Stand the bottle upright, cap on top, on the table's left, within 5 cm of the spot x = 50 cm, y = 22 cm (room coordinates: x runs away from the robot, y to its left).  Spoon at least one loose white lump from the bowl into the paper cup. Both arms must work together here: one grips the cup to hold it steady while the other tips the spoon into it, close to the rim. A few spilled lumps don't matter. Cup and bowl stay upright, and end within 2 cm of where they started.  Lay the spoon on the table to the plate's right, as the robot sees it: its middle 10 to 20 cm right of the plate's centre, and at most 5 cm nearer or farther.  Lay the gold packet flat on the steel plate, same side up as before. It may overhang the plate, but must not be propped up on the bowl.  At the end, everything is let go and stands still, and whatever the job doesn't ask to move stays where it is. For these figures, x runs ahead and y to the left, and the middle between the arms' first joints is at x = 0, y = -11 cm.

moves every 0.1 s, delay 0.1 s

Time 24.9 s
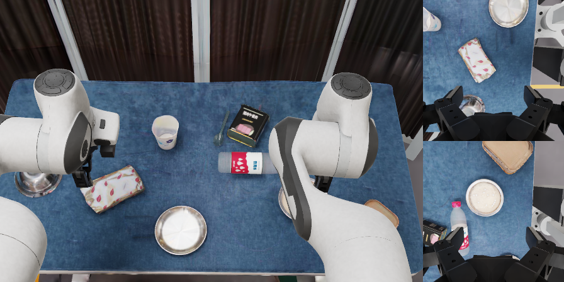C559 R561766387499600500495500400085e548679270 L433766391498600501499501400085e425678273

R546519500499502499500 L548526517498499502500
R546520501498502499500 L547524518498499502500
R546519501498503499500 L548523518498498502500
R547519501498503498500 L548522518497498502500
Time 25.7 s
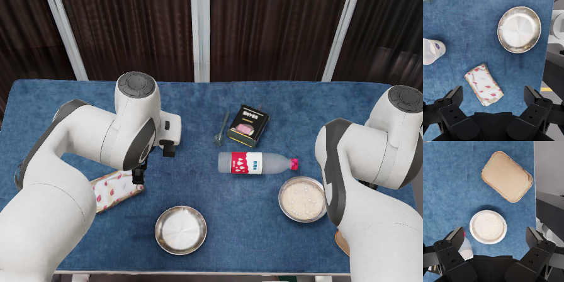C559 R586773386499600502487501401085e548676277 L460778398491600501499501400085e429673292

R550514504498502499500 L546524520498499504500
R550515504497502498500 L546524520498499504500
R551515503497502498500 L546524521498500505500
R551515503497502498500 L546524521499500504500
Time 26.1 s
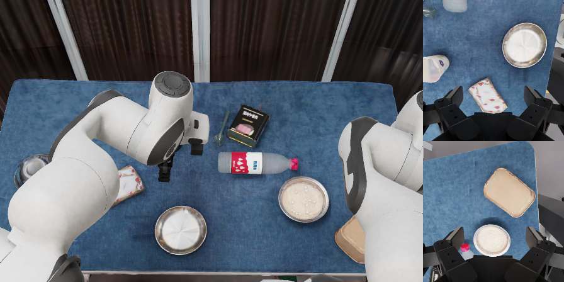C559 R601776386498600502483502401085e550674283 L474783402487599501499500400085e432672306

R538513503497501498500 L547525521499500504500
R525510503497500498500 L548525520499499504500
R513507502497499498500 L548525520498499504500
R508505502497499498500 L548525519498499504500
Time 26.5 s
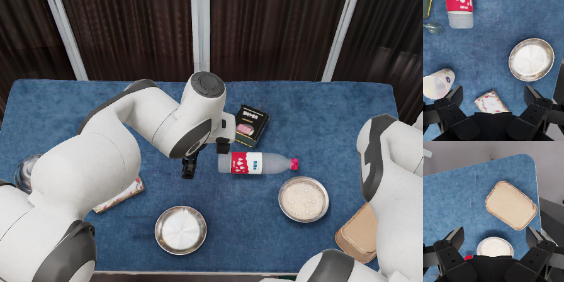C559 R609778387498600502481501402085e552673289 L487789407483599502498501400085e435674320

R506504501498499498500 L547525519498499505500
R506504501 L546525519498499505500
R506504501 L547525518498499505500
R506504501 L547525518498499505500
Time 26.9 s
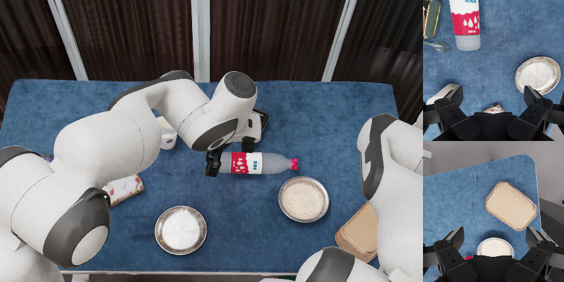C559 R609778387498600502481501402085e552673289 L501794411480598501498501400085e440678334

R506504501 L546524519498499505500
R505504501 L546524519498499505500
R504504501 L546525520499499506500
R503503501 L545525521499499506500
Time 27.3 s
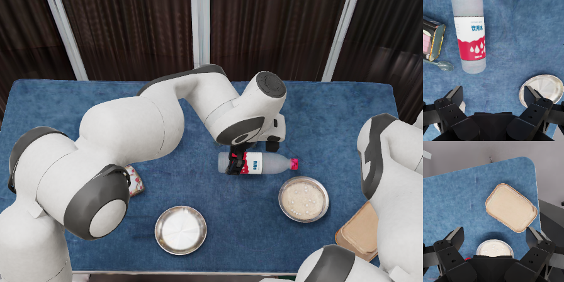C559 R609778387499600501482500402085e553673290 L512799414477597500497500400085e445685345

R502502501 L545526521500498506500
L545526522500498506500
L543525521500498506500
L532520518500499505500
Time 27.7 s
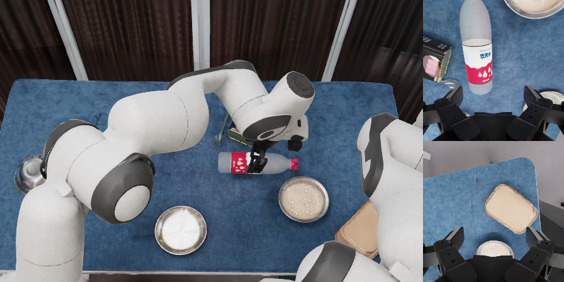C559 R610779387500600500482500402085e553673291 L525804418473596500497499400085e453694354

L528518517500499505500
L522515515501499505500
L520513514501499504500
L518512513502499504500
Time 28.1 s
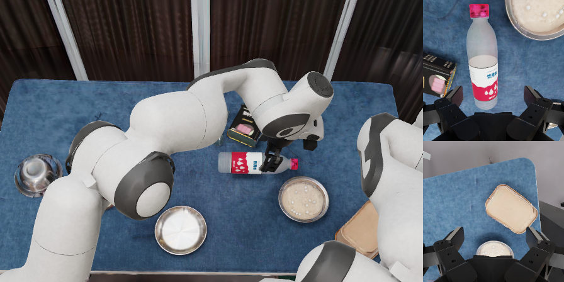C559 R610779387500600500482500402085e553673291 L534808421470596499497498400085e461703359

L516511511502498504500
L513510510502498504500
L511509509501499503500
L510509509501499503500
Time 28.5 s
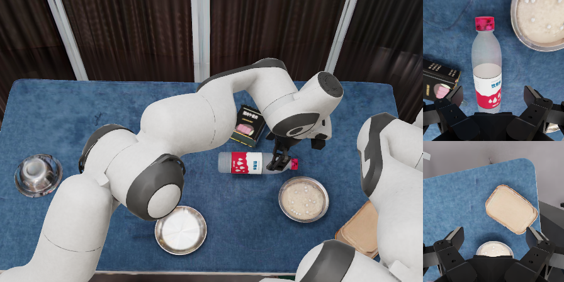C559 R610779387500600500482500402085e553673291 L538810423469595499498498400085e465708360

L509509508501499503500
L508509508502499504500
L506508507502500504500
L504507506502500503500
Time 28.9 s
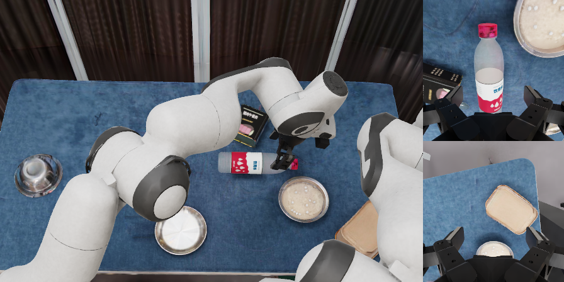C559 R610779387500600500482500402085e553673292 L541811424469595499498498400085e467711361

L502506505501499503500
L500505505501499503500
L499504505501499503500
L500505504
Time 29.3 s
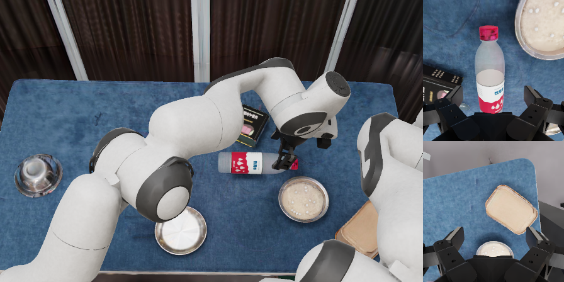C559 R610779387500600500482500402085e553673292 L542812424468595499498498400085e468713361

L500505503
L500505503
L500505503
L500505503
L500505503
L501505503
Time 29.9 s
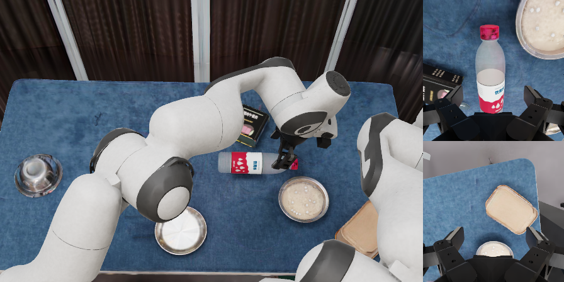C559 R610779387500600500482500402085e553673292 L541812424467594499498498400085e469713362

L501504502
L501502502
hold
hold
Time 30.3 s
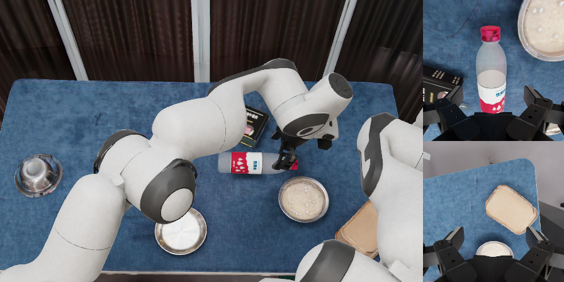C559 R610779387500600500482500402085e553673292 L542813425466594499498498400085e470715362

hold
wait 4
L494514500
L489527500
L488532500
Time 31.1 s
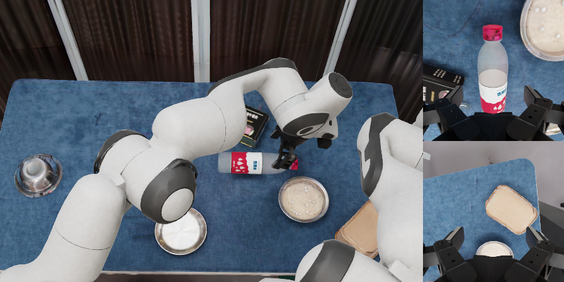C559 R610779387500600500482500402085e553673292 L541814425465594500499499400085e470715362

L487536499
L488533498
L489528498
L490522498
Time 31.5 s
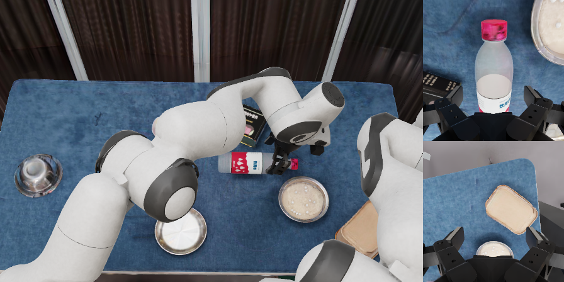C559 R610779387500600500482500402085e553673292 L538825426464593499499499400085e470718363

L492515498
L493511499
L494510499
L494510498
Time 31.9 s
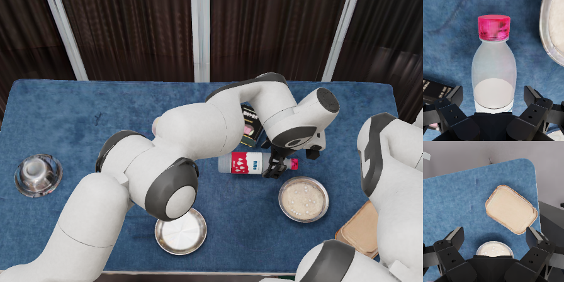C559 R610779387500600500482500402085e553673292 L536829426464593499499499400085e470719364

L494511498
L494512498
L494512498
L494510498
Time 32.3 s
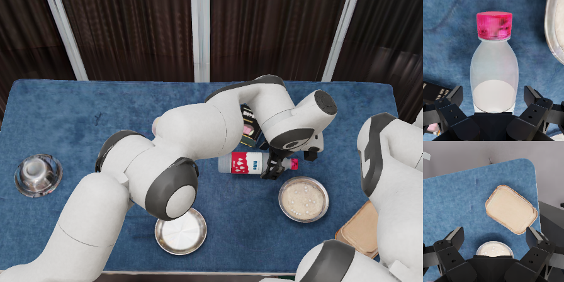C559 R610779387500600500482500402085e553673292 L535831426464593500499499400085e470719365

L495507498
L496505498
L497503498
L498502498
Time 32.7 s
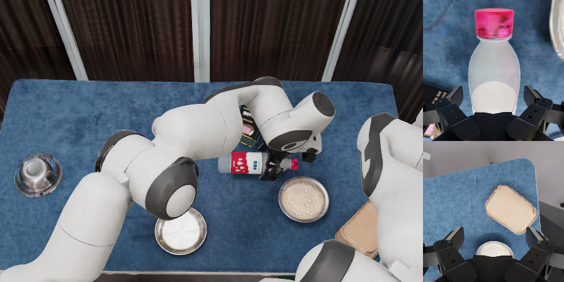C559 R610779387500600500482500402085e553673292 L535833426464593500499499400085e469720365

L497501498
L497499498
L498497498
L499497497
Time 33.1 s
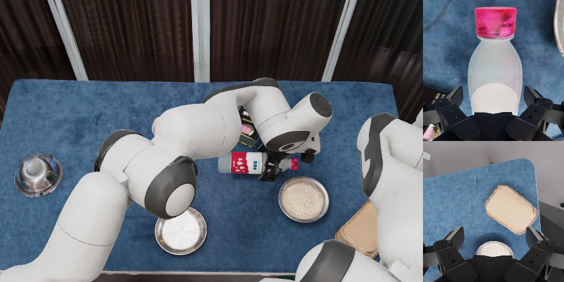C559 R610779387500600500482500402085e553673292 L534834426465594500499499400085e469720365

L499496497
L499496497
L499496497
L499496498
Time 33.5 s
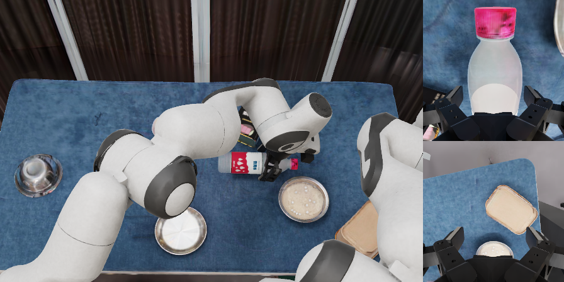C559 R610779387500600500482500402085e553673292 L534834426466594500499499400085e469719365

L499496498
L499497498
L499498498
L499498498500500499460
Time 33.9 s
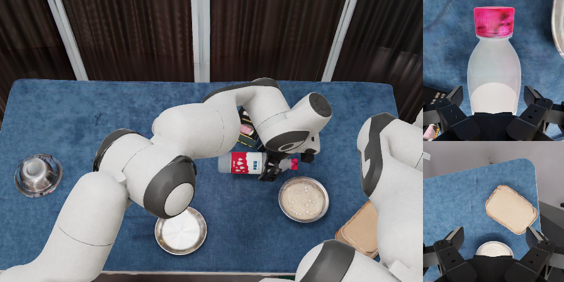C559 R610779387500600500482500402085e553673292 L534833426466594500499499400085e469719365

L499498499500500499460
L499498499500500500460
L499498499500500500460
L499498498500500500460
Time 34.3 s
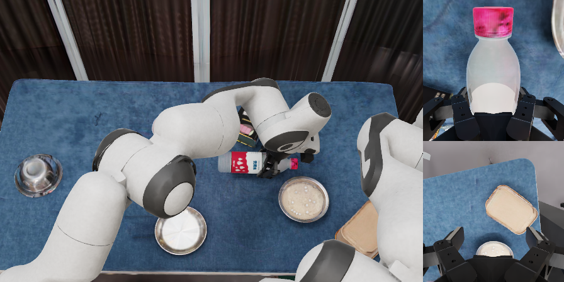C559 R610779387500600500482500402085e553673292 L534833426466594500499499400055e468719365

L499498498500500500460
L499498498500500500460
L500497499500500500460
L500497499
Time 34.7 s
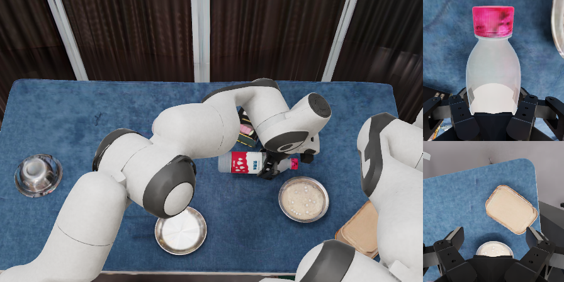C559 R610779387500600500482500402085e553673292 L534834426466594500499499400054e468719365

L500497499
L499498499
L499498499
L499498499
L499498499
L499498499
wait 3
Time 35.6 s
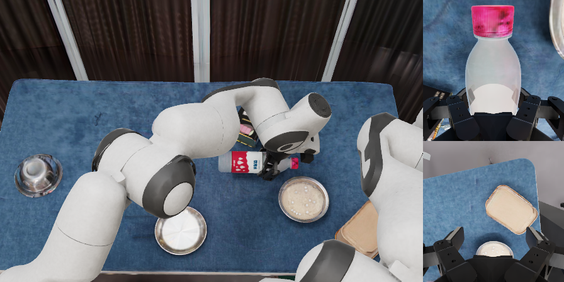C559 R610779387500600500482500402085e553673292 L534833426466594500499499400054e468718365

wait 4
L491482501501500495490
L481463501501499490490
L469446501502498486490
L459435498501497484490
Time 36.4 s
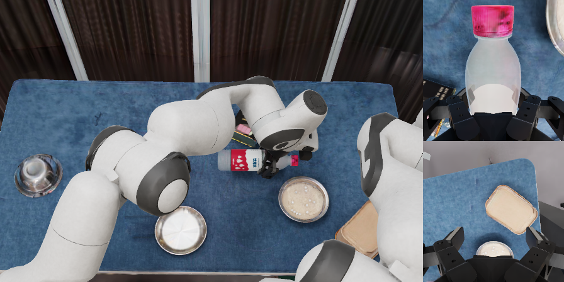C559 R610779387500600500482500402085e553673292 L533829427471596501499501400054e464713364

L450435494501498482490
L444439492500499481490
L438449491501499480490
L434455491501499479490
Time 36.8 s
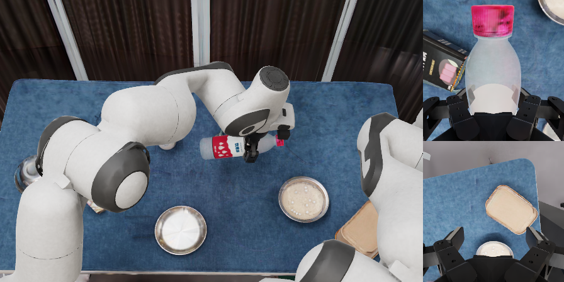C559 R610779387500600500482500402085e553673292 L520810429490599503503504400054e448694357

L438465492501499480490
L445471493502499482490
L453474495502499484490
L471480496502500488490
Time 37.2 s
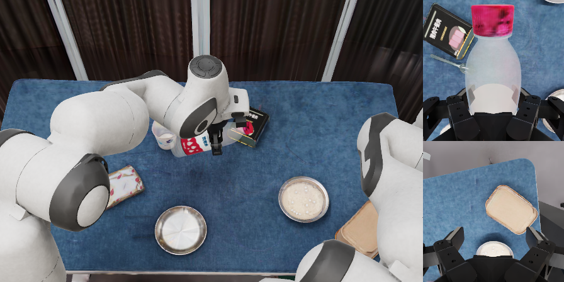C559 R610779387500600500482500402085e553673292 L501800428510599504507503400054e435681343

L474480498502500488490
L474480500503500486490
L468478502503501484490
L472481504503501488490
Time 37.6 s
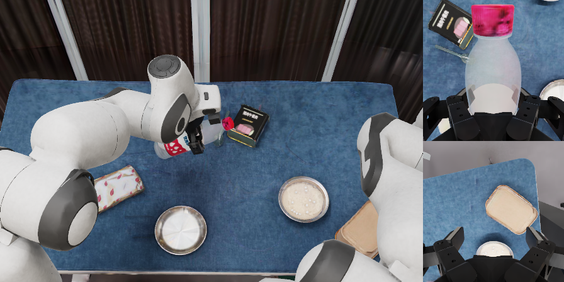C559 R610779387500600500482500402085e553673292 L491796427522597505510503401054e432676333

L469481504504500488490
L470480504504500486490
L467479504504500484490
L473482504503501487490
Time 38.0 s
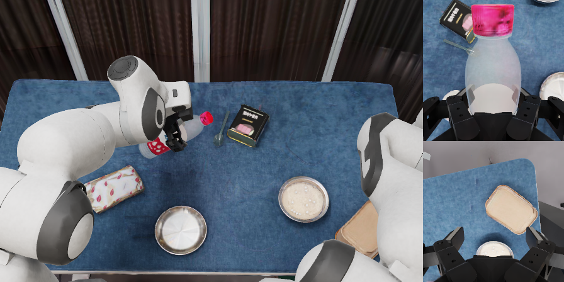C559 R610779387500600500482500402085e553673292 L478792427535593508513504401054e430674326

L470482504503501486490
L471481504504501484490
L467481505504501482490
L474483505504501486490
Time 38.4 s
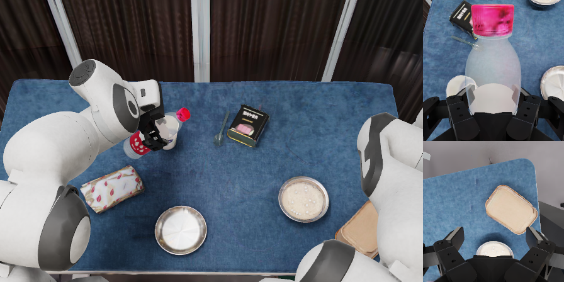C559 R610779387500600500482500402085e553673292 L466790427546588510515503401054e429673322

L473483506504501485490
L473484507505500483490
L468484508505500481490
L475485508505501484490
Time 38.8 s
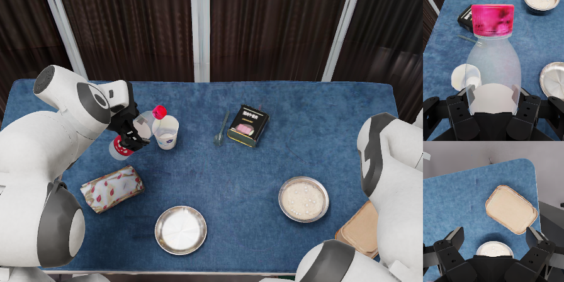C559 R610779387500600500482500402085e553673292 L455789427557582512518502402054e427673321

L472487510506501484490
L472489512506500482490
L468492513507500480490
L475494514506500484490
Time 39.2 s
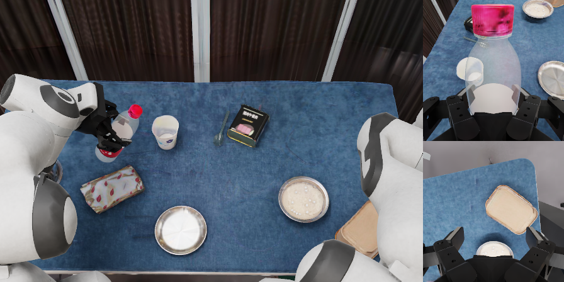C559 R610779387500600500482500402085e553673292 L443787426567573514520501402054e423673322

L472499517506500483490
L470500520506500482490
L465500523507500480490
L471499525507500483490
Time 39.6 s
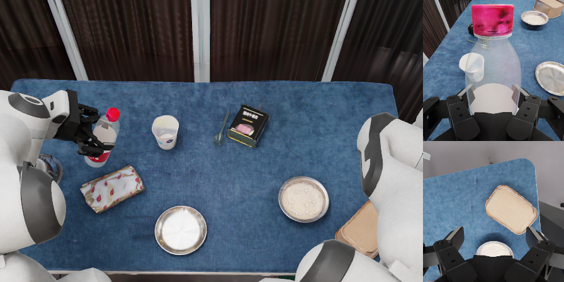C559 R610779387500600500482500402085e553673292 L433789424575564516522498402054e418674326

L468501526508500483490
L466502527508499482490
L461503527509499481490
L467502526508499484490
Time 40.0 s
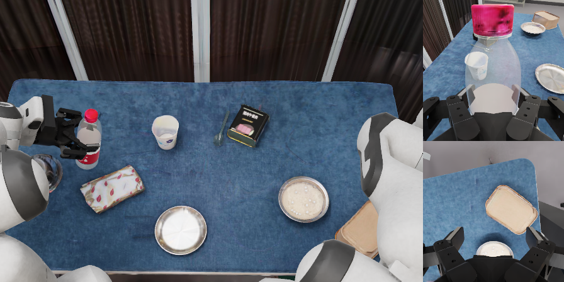C559 R610779387500600500482500402085e553673292 L423791425583553518523496403054e410677333

L465508526508499485490
L465512526508499485490
L466513525508499485490
L473518524508499488490
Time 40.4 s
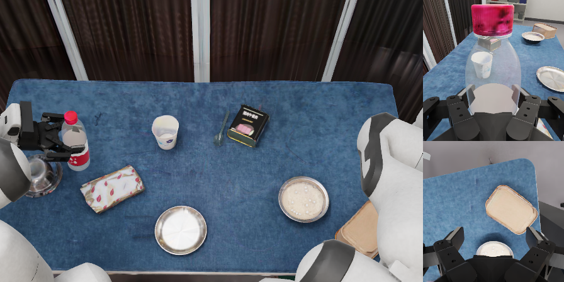C559 R610779387500600500482500402085e553673292 L415794425588544520525495403054e402681339

L481521523508499491490
L489520523508500494490
L494516522508500495490
L494511522507500496490
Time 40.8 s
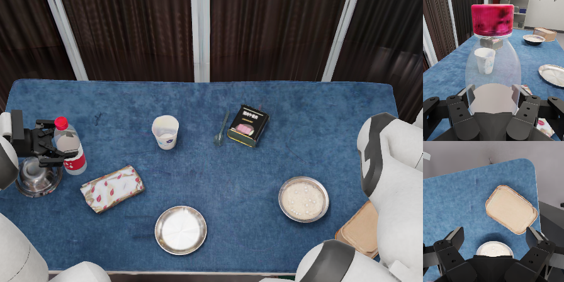C559 R610779387500600500482500402085e553673292 L410801426590538521525494403054e395687345

L494508522507500497490
L494507521507500497490
L494507521508499497490
L494508520507499498490
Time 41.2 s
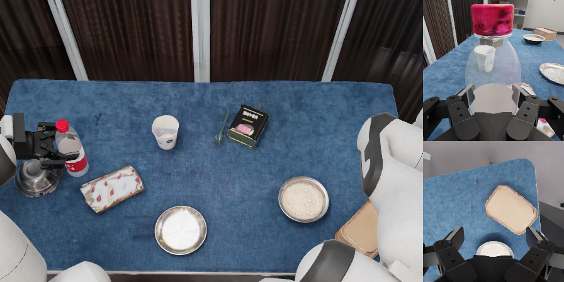C559 R610779387500600500482500402085e553673292 L410804426591537520525493403054e393689347

L494509520507499498490
L493507521507499498490
L493505521507499498490
L493503521507499499490
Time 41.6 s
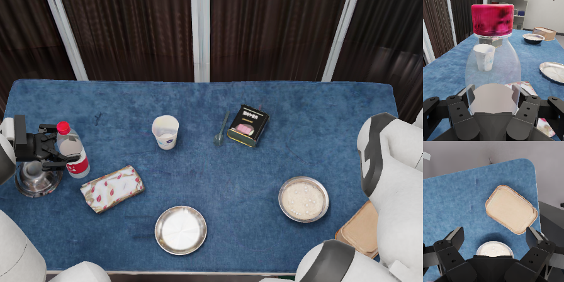C559 R610779387500600500482500402085e553673292 L411806426591536520524493403054e392690348

L493501521507499499490
L493501521507499499490
L493501520507499499490
L493501520507499499490
L493501520507499499490
L493501520507499499490
L493501520507499499490
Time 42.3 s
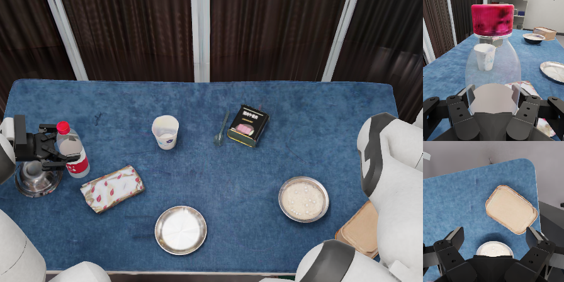C559 R610779387500600500482500402085e553673292 L410807427591536521524494403054e392691349

L494502517506499499490
L497502512504500499490
L500501506
L501499503
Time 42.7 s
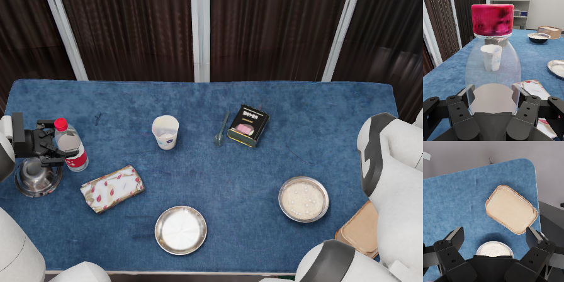C559 R610779387500600500482500402085e553673291 L409807431591534523525498403054e391693350

L501498502
L501498502
L501498502
L501498502
L501498502
L501498502
L501499501
hold
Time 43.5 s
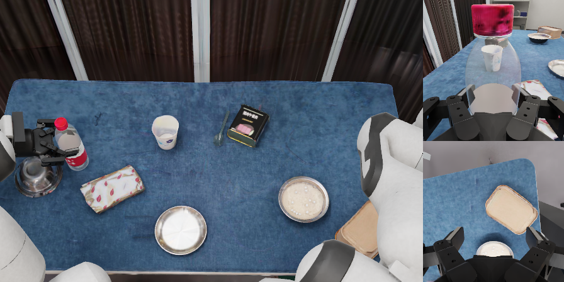C559 R610779387500600500482500402085e553673291 L409807431591534523525499403054e391693351

hold
hold
hold
R485503502500498501460 L500499500500500499531
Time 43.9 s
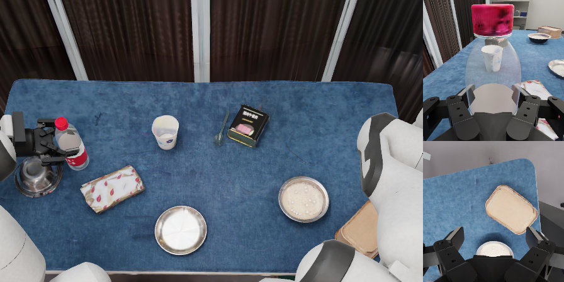C559 R610779387500600500482500402085e553673291 L409807431591534523525499403054e391693351

R471506505499496501460 L500499500500500499531
R457509508499495501460 L500499500500500500531
R461508507499496501473 L500500500500500500524
R458508508500497502488 L500500500500500500512
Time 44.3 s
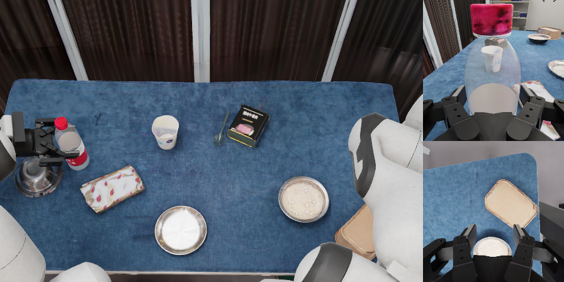C559 R604780388500600498487498401047e552673291 L409807431591534523525499403079e391693351

R457508509500497502500
R453509510500497502500
R462508508
R460509509500499501500 L489495497
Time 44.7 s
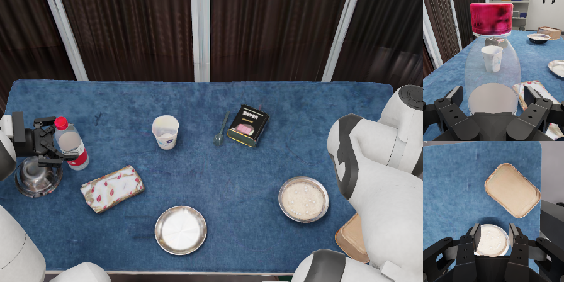C559 R591783391499600497494497400040e552673290 L409807431591534523525499403085e391693351

R458509509501499502500 L479491494
R453510510501498502500 L469488491
R462508508 L473490491
R460509508500498501500 L473492483497501504500
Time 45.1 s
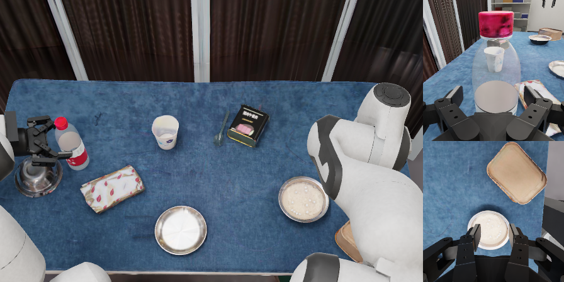C559 R580785393498600496498496400040e552673291 L403805431591533525527500404085e390693351

R458509509500498502500 L474494477495501506500
R453511511500497502500 L473493472493501508500
R462510509 L480491476494501507500
R461512510499499501500 L485491474492500510500
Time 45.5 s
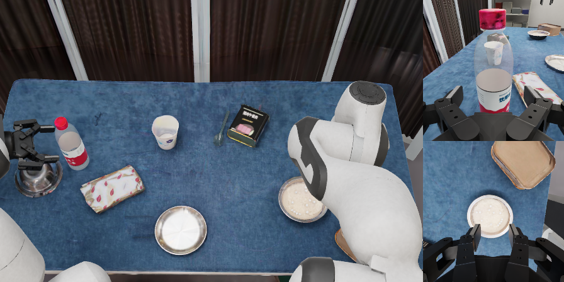C559 R570786395498600496503496400040e552673291 L396805428590537525527500404085e389693349

R459513511499499502500 L491493471490500512500
R454515513499498502500 L494497466488499515500
R463515512 L498497470490499512500
R461517512498498501500 L501498469490498513500
